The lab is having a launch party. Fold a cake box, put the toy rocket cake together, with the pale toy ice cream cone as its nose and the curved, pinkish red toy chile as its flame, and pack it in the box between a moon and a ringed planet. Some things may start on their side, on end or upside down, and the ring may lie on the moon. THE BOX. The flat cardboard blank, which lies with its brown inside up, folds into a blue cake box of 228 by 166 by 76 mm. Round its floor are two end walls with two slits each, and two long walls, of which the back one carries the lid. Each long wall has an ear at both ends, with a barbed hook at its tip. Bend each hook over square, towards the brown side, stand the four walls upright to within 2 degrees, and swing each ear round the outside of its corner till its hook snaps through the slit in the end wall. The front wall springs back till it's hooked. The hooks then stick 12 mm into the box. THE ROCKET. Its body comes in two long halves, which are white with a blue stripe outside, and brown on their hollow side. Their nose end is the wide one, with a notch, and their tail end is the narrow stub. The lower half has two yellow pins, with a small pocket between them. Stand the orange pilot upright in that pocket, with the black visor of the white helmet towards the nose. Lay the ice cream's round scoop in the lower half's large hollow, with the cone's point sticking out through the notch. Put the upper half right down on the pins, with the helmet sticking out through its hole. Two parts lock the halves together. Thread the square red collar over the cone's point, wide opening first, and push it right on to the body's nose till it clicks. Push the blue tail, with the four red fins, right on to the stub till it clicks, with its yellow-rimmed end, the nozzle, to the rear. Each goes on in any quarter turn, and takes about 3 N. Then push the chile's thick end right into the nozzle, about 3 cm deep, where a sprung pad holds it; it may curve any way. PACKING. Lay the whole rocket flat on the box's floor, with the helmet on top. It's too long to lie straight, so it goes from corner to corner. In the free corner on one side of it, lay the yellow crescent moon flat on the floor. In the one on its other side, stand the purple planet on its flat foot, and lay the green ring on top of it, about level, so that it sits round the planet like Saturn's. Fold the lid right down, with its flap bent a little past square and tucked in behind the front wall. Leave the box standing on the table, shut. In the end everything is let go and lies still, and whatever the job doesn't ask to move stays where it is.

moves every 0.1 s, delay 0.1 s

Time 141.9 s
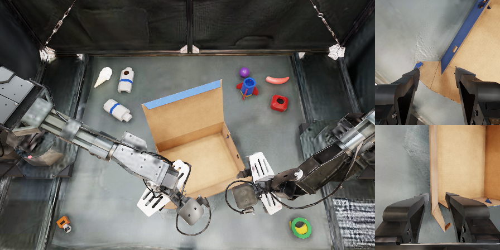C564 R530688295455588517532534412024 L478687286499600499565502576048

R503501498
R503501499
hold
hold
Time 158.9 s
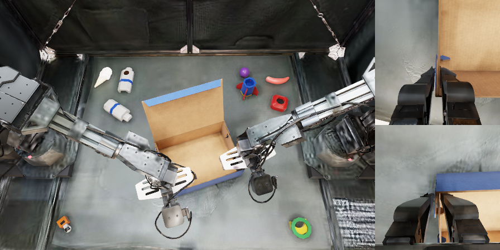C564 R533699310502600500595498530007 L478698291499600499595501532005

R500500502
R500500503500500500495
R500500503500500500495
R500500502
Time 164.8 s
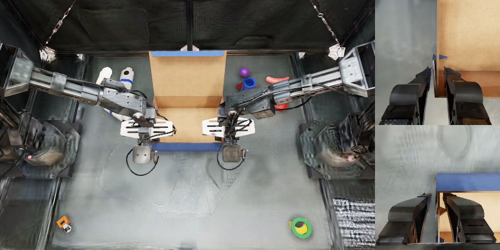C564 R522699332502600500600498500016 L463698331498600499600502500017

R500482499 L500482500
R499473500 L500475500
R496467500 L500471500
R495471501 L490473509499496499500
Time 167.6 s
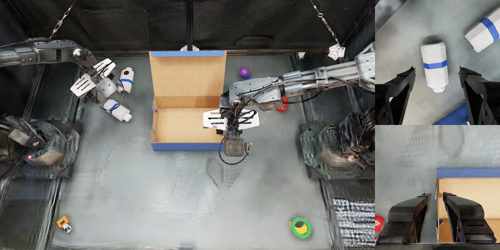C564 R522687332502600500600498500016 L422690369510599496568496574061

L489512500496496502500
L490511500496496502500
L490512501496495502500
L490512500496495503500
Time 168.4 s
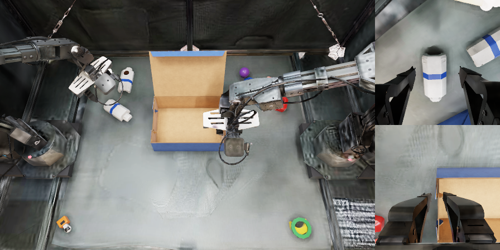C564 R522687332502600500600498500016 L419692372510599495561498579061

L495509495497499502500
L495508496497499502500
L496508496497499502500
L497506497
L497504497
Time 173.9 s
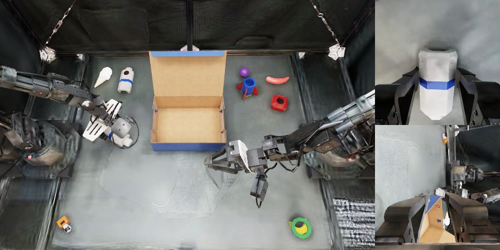C564 R504673303408539491540591493025 L427709341508599493549502587047

R496502485503502511515 L500489499
R497502486503502511521 L501478499501501498490
R498501485503502511514 L504470500502502497490
R496499483504502514512 L512472497503504491490
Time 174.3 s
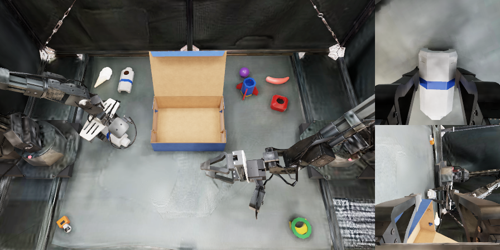C564 R503672298403525495526597495052 L426705340508599493551502586047

R493497482505503516505 L518477495505506485490
R494496482505503516500 L522481493506508482490
R496496483504503514500 L520484491506509481490
R498498488502501509500 L520485490506510481490
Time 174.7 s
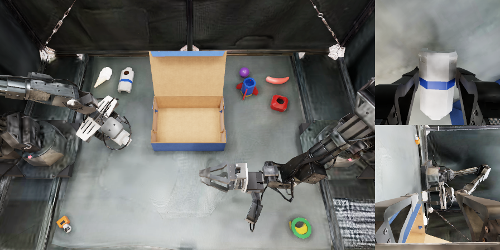C564 R500671293400508499508600499060 L431698338524597497557488581047

R500500492501500504500 L521486489506510481490
R500500496 L523486488506510481490
R500502496 L524486487505510482490
R501502496 L525484487505510482490
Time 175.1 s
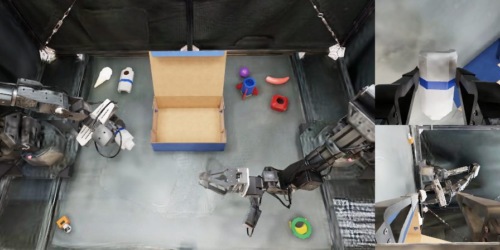C564 R500670292400502501502600500060 L438693334545589500563469571047

R501502496 L524483487505509481490
R501501496 L525482486506509481490
R500501498 L527481485506509481490
L530482483507510482490
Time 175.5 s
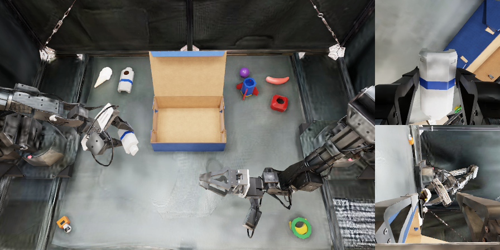C564 R500670291400502501502600501060 L447688329563577499562450560047

L531483482507510483490
L531484482508509483490
L531482481508509482490
L533482481508507482490
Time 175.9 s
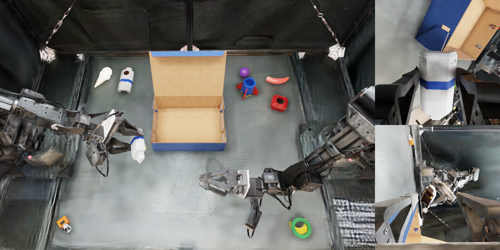C564 R500670291400502500502600501060 L457683323578563496558432545047

L536481481509506482490
L527485488505503487490
L528483487505502486490
L531483484508503484490
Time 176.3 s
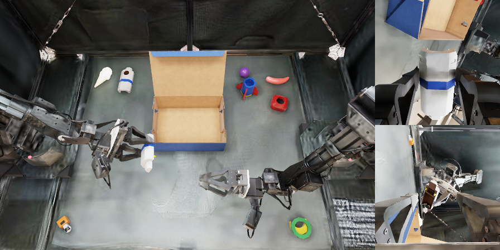C564 R500670291400502500502600501060 L466680317587550495548419532047

L537480479510504481490
L539480478510504480490
L537481480510502480490
L533483481509501481490
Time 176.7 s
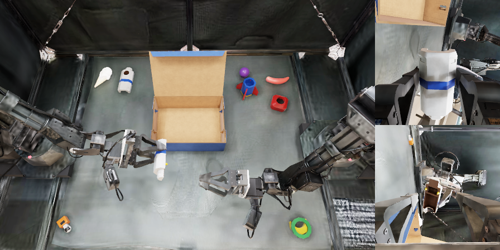C564 R500670291400502500502600501060 L478676311594533496533407518047

L524487484506500486490
L521488488505499488490
L519488490504499489490
L517488491503499489490
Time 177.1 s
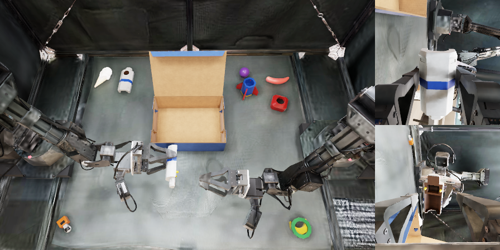C564 R500670291400502500502600501060 L485674306598519498519402507047

L515489492502499490490
L512490494502500492490
L509490496500500494490
L509490495500499493490
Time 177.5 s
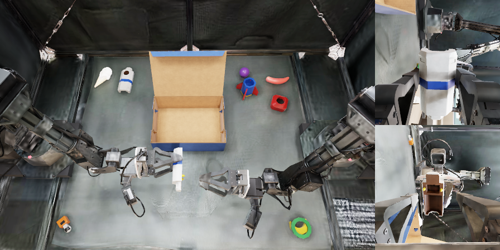C564 R500670291400502500502600501060 L490673304599511499511401502047

L510490494501499493490
L510490493502500492490
L509491494501500493490
L507491496500500494490
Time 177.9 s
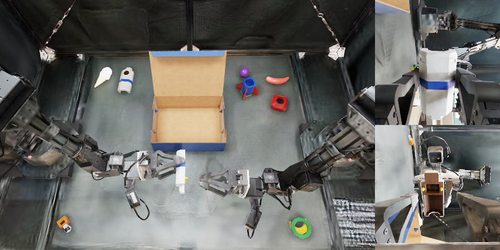C564 R500670291400502500502600501060 L492673303600506500506400499047

L505491497499500496490
L503491498498500497490
L503490499498500497490
L503490498498500497490
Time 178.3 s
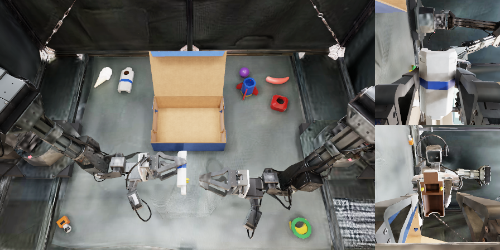C564 R500670291400502500502600501060 L493673302600504500504400497047

L503491498498500497490
L502492499498500498490
L501494500
L501495500
L501496500
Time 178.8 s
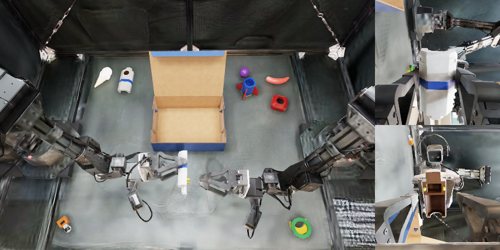C564 R500670291400502500502600501060 L493672302600503500503400498047

hold
L500498501
hold
hold
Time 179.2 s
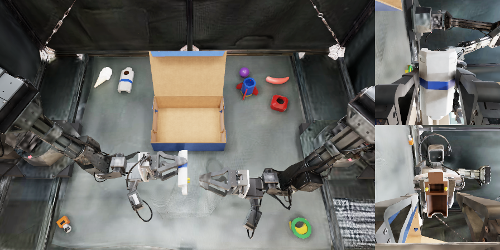C564 R500670291400502500502600501060 L493671302600502500502400499047

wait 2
R497501500501500501500
R494502500
R487501500502500502500
R483500502
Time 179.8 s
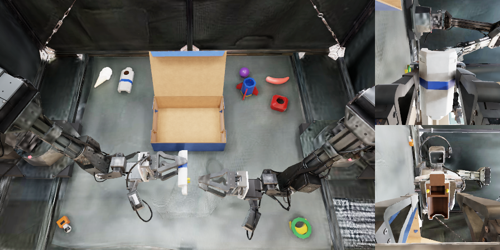C564 R499671290400502499502600502060 L493671302600502500502400499047

R486499505
R488500504
R488500504
R488500504
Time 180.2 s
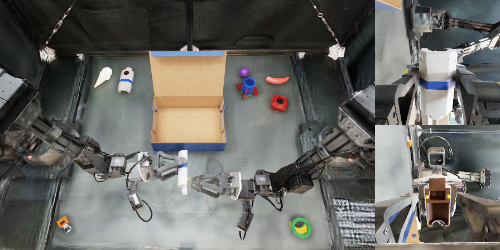C564 R494671289400500499500600502060 L493671302600502500502400499047

R491499504
R492500504
R491500504
R491500505
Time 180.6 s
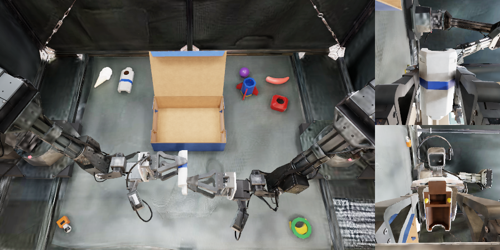C564 R492671289400500499500600502060 L493671302600502500502400499047

R492500504
R494499504
R496499503
R497499504
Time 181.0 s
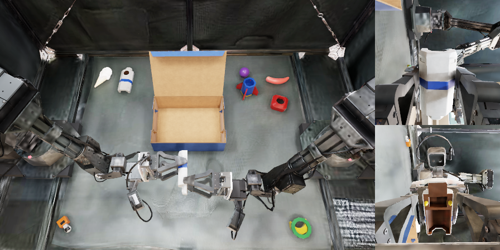C564 R490671290400500499500600502060 L493671302600502500502400499047

R498499504
R498499504
R498499504
R498500504501501500485
R499499503501501500485
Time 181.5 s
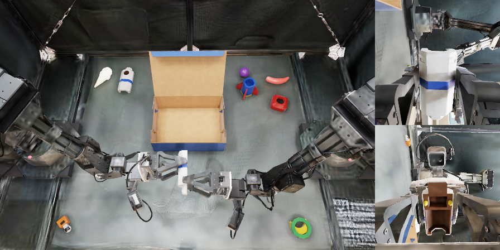C564 R489671290400500500500600503057 L493671302600502500502400499047

R500500500501500500492
hold
hold
hold
R500500500500500500486
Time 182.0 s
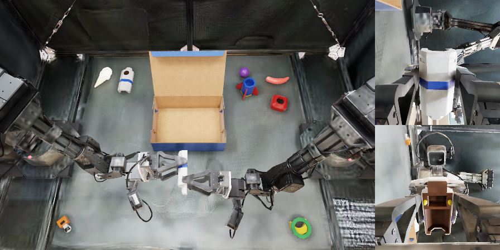C564 R489671291400500500500600503048 L493671302600502500502400499047

R500499500500500500486
R500500500500500500487
hold
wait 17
L500500500500500500514
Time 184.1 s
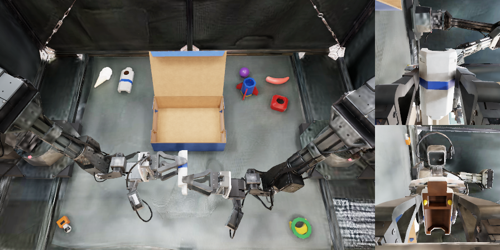C564 R489671291400500500500600504047 L493671302600502500502400499047

L500500500500500500506
hold
hold
hold
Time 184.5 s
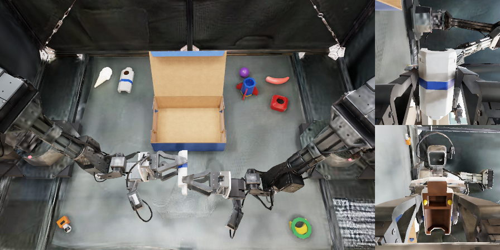C564 R489671291400501500501600504047 L493671302600502500502400499053

hold
hold
L500500499500500500507
L500500500500500500507
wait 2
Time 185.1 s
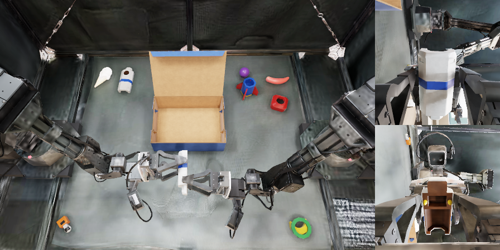C564 R489671291400501500501600504047 L493671302600502500502400499059

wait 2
L499500500
L497501500
L489501500
L483501499
L474500497
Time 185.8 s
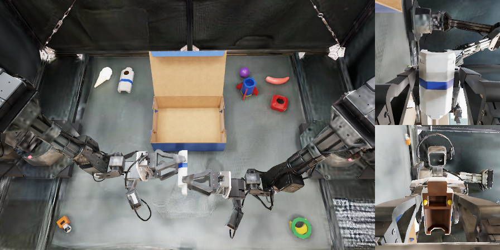C564 R489671291400500500500600504047 L491671302600502501502400499060

R500501500501500499490 L467501496
R500504500504498494490 L467501495498502502500
R500507500507495489490 L469504494496503504500
R502508501509493486490 L475505492491505507500
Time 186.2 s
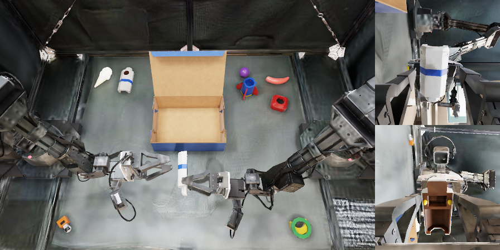C564 R489672290400505498505600506047 L481670302600503500503400501060

R503509502511492484490 L478509490488507511500
R504511501512492484490 L480511489486507513500
R503511501512491484490 L479513487486508514500
R505512501512490484490 L479513485486508515500
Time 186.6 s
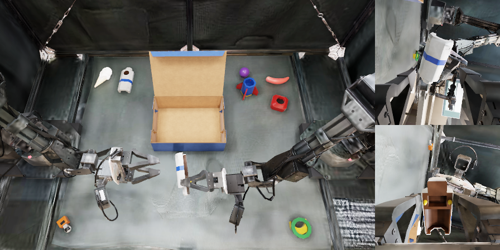C564 R489676290403524491522595521047 L473672299599513493514403518060

R505509502512490485490 L479514484486508515500
R503508501512490486490 L479514485486507516500
R502508498512489487490 L479514485487506516500
R500507499512489488490 L477514485487506516500
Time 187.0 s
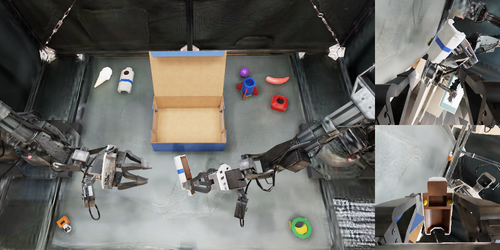C564 R492682291412544485536585538047 L467674295595526482531412535060

R500506499512488488490 L475514485488506517500
R501504500512488488490 L474515485488506517500
R502504501512488488490 L474516486489505518500
R501505501512488488490 L475517484490505519500
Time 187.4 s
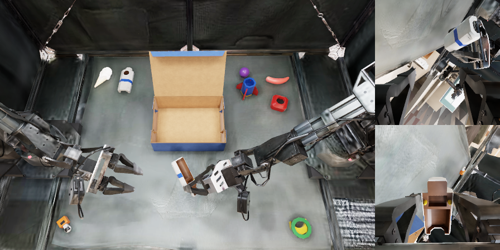C564 R493686291423561481542571556047 L458677291587539471549427549060

R501505499512487488490 L476518482491505520500
R500505499511487488490 L475517483492504520500
R501508500511487488490 L474516483493504520500
R502510501511487487490 L474513484494503520500
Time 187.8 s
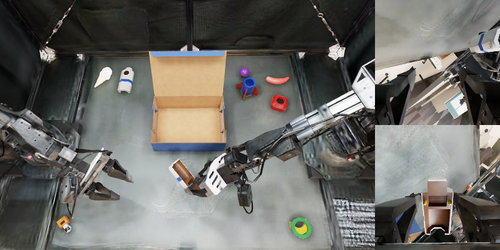C564 R494689291436574480542556572047 L449682286576553462565448556060

R503510502511487487490 L475511485495503521500
R503510502511486487490 L475511484496502522500
R503511502512486486490 L476512482497502522500
R502511501511486487490 L477513481500502522500
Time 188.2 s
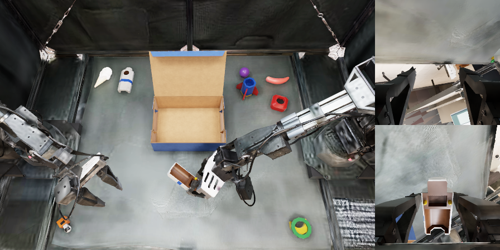C564 R496692292452586481536539585047 L440685282560567456576471558060

R502511500511485487490 L477513481502502522500
R502510501510485487490 L478511484505503520500
R503510503510486486490 L477511486506503520500
R503509504510486486490 L476510488507501521500
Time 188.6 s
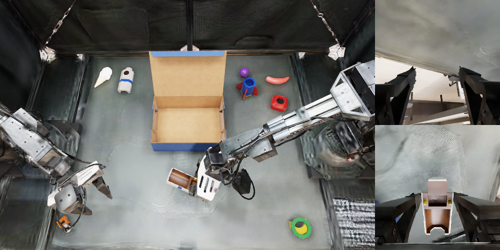C564 R497696292469594486525523594047 L431688276541580456580492559060

R504508503510486486490 L476509489508501521500
R503508503510485486490 L477509488510501520500
R504509502510485486490 L478511487512502519500
R504509500509486487490 L479511485513503518493
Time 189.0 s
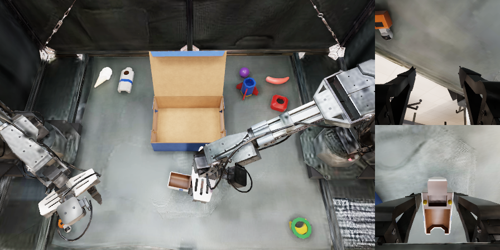C564 R498699294486599494512508599048 L423691273520591464579507561060

R505511499508487487490 L479510486514503518493
R504513497505491491490 L479509488515502517492
R503516497503495495490 L479509490516502516495
R501514497501497498490 L480508490517502514494
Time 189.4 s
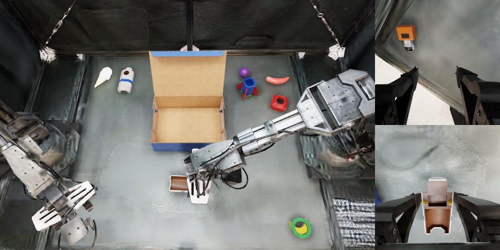C564 R499704295499600501502499600048 L416694270499598479576514563051

R501512496500497499490 L480508491518502514500
R501507495 L481508491519502512500
R503505497 L482507491518503510500
R503502497 L487505493514503507500
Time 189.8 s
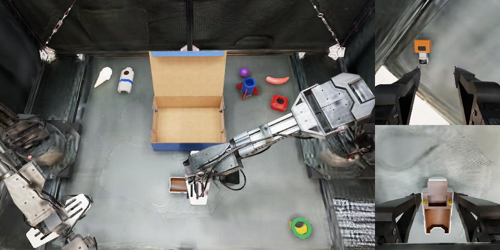C564 R498707295499600501501499600048 L409696267483599500573513567046

R504502497 L490504494512503505500
R504502497 L491505495511502504500
R505502497 L491504495510503504500
R504502498 L491504495510503504500
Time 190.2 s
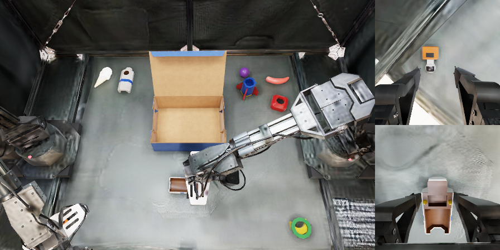C564 R498707295499600501501499600048 L405697265478597513573508568046

R504501498 L494503496508502503500
R504502497 L494503497507502503500
R503501499 L492503496508503503500
L494503496507503502500
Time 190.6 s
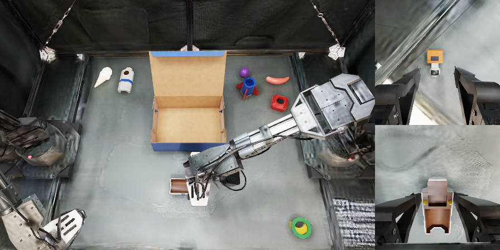C564 R499708294500600501500499600048 L403698264475594522573504568046

L495503497505503501500
L499501498502502501500
hold
hold
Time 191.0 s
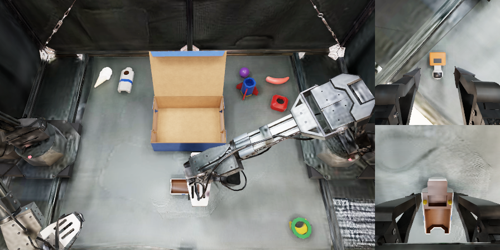C564 R499708294500600501499499600048 L402698264474593526574502567046

hold
hold
hold
hold
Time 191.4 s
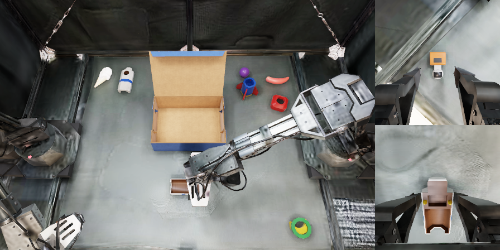C564 R499708294500600501499499600048 L402698264474593527574502567046

hold
hold
L498506501
L496512503
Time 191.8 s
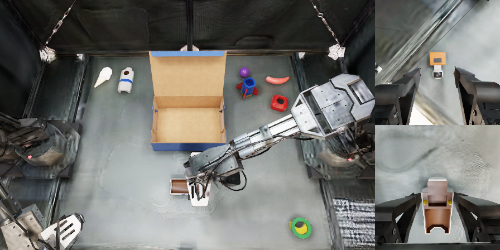C564 R499708294500600501499499600048 L402699264474593527575502567046

R499500500500500500514 L494519506
L492525510
R500500500500500500505 L492523511
L493519509
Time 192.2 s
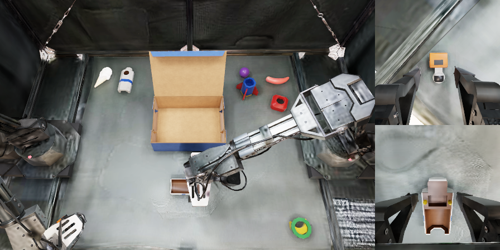C564 R499708294501600501499499600059 L401704264474593526575502566046

R500497500 L495513508
R499493500 L495508506
R499484500 L497505506
R499474500 L498503505
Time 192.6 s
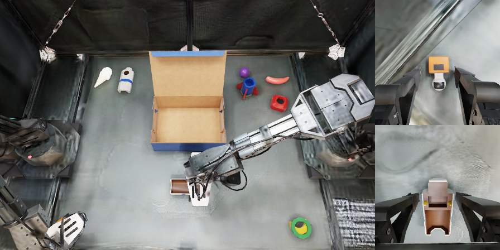C564 R500708294502600502499498600056 L400708265474593526575502566046

R499466502500504503500 L498502505502500500483
R501462506500507503500 L498502505501500500483
R507467513499513503500 L497502504501500500478
R514474519499518502500 L498501504501499500486
